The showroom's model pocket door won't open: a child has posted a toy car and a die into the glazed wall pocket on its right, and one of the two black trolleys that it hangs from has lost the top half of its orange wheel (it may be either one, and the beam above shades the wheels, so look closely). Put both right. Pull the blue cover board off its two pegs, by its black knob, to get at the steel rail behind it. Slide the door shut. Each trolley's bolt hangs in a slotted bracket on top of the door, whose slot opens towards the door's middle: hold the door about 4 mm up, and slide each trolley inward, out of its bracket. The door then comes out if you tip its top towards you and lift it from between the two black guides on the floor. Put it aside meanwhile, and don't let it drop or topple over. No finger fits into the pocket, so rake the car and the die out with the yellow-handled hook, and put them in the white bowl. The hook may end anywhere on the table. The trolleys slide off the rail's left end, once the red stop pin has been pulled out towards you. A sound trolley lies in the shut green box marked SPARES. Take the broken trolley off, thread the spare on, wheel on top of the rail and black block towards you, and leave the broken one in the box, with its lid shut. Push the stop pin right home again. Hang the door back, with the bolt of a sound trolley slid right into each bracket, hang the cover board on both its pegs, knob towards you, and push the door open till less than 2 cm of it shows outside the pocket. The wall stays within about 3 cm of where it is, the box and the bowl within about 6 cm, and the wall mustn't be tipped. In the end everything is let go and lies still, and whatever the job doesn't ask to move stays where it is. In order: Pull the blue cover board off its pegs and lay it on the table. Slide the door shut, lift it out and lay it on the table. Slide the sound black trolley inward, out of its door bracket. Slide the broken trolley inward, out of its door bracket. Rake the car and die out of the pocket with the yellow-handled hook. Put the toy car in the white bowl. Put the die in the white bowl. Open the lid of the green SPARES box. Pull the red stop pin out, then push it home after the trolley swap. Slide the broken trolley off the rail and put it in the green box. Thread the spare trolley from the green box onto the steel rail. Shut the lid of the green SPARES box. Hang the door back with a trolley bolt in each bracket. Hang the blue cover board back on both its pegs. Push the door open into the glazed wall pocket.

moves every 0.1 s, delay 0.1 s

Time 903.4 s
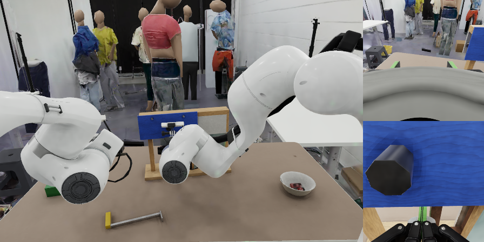C522 R489615471495526596600500506000e572528358 L429589429478520595597501523088e400525274

R522501502
R522500502
R519500501
R516500501
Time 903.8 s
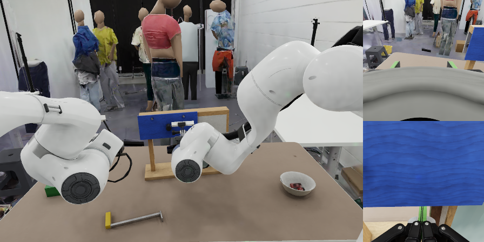C522 R497615472495526596600500506000e575525355 L428589429478520595597501523088e400525274

R506500495
R499500489
R498500485
R501499485
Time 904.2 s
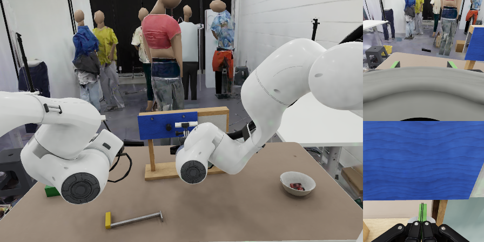C522 R499615469494526596600500506000e576524353 L428589429478520595597501523088e400525274

R503500487
R503500488
R502500493
R502499495
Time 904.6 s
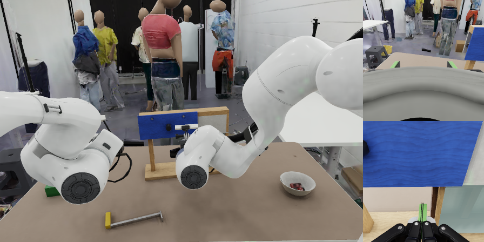C522 R500615464494526596600500506000e576522349 L428589429478520595597501523088e400525274

R501500495
R501500495
R501500495
R502500494
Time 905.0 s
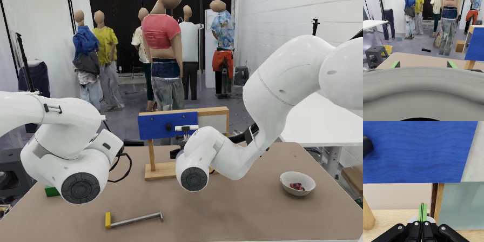C522 R500615462494526596600500506000e576521348 L428589429478520595597501523088e400525274

R502500492
R502499492 Le505502498
R502499496 Le505502498
hold
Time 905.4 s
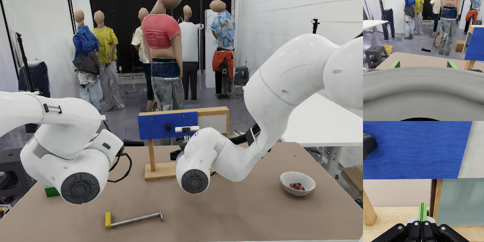C522 R500615459494526596600500506000e577521346 L428589429478520595597501523088e401525274

hold
hold
hold
hold
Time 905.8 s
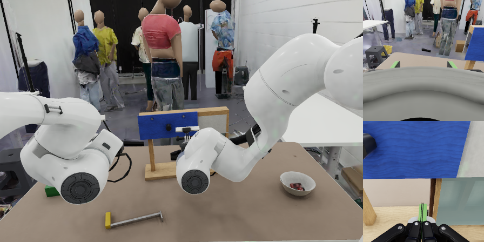C522 R500615459494526596600500506000e577521346 L428589429478520595597501523088e401525274

hold
R509497493497500500540
R518493485494501500540
R525488479492502500540
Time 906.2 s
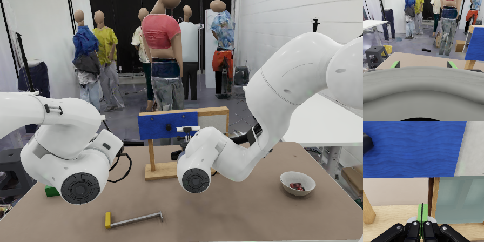C522 R502615458495529596600501505007e578520343 L428589429478520595597501523088e401525274

R525488478492502500540
R525492479491502500540
R526492480491501499540
R523491481493501499540
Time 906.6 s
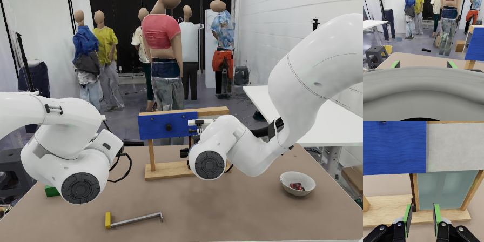C522 R513610449498540592600501502043e583515329 L428589429477520595597501523088e401525274

R519492483494502500540
R510498491496501500531
R508498494497500500522
R510498493497500500513
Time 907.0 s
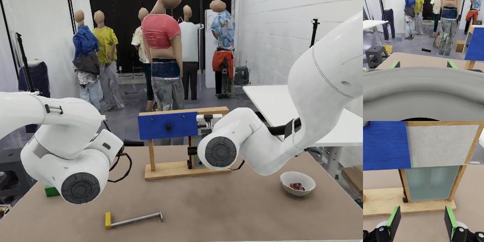C522 R519607444499546589600501501079e586514318 L428589429477520595597501523088e401525274

R508497493
R506496493498501500500
R506499494497501500500
R505498496
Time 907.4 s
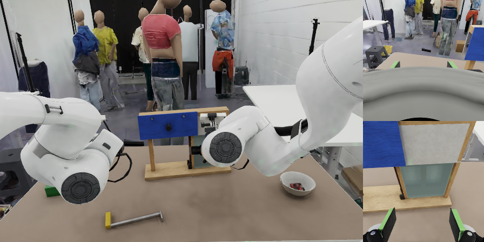C522 R522606441500549587600500500088e588514314 L428589429477520595597501523088e401525274

R504497496
R504500496498500500500
R503499497
R504497497
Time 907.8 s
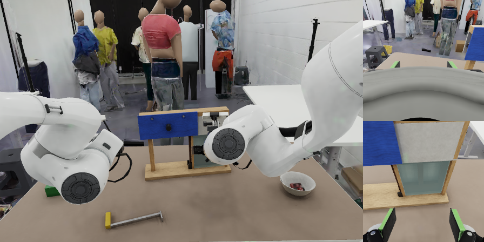C522 R524606440500551586600500499088e589514312 L428589429477520595597501523088e401525274

R504499495499500500500
R505499495498500500500
R505497495498500500500
R503499497
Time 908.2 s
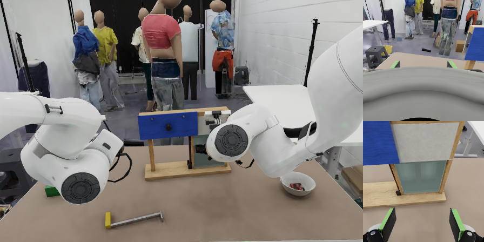C522 R526605438501553585600500499088e589514309 L428589429477520595597501523088e401525274

R501500498
hold
hold
hold
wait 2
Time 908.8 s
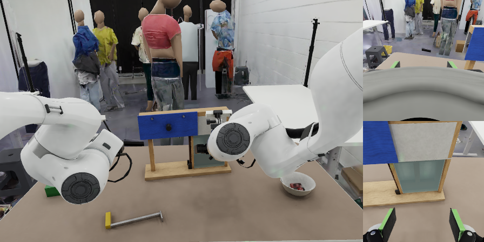C522 R526605438501553585600500499088e590514308 L428589429477520595597501523088e401525274

hold
hold
hold
hold
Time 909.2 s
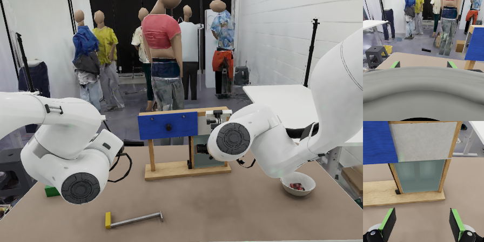C522 R526605438501553585600500499088e590514308 L428589429477520595597501523088e401525274

hold
hold
hold
hold
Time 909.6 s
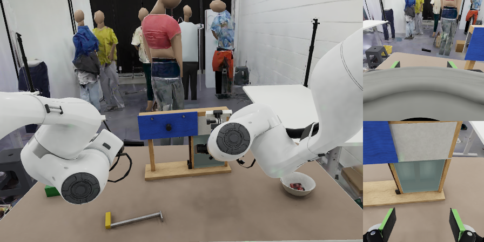C522 R526605438501553585600500499088e590514308 L428589429477520595597501523088e401525274

done
